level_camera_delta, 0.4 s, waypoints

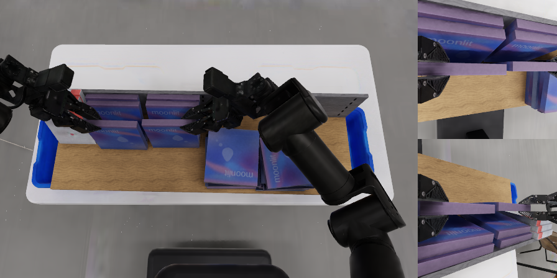R -62 758 282, -77 64 -4, 3 10 100, 19. L -303 759 282, 50 86 -11, -3 -11 -99, 18. Camera 1002, 0 95 30, 100 0 0

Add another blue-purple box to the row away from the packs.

R503496510494500499515 L499499507494499501515
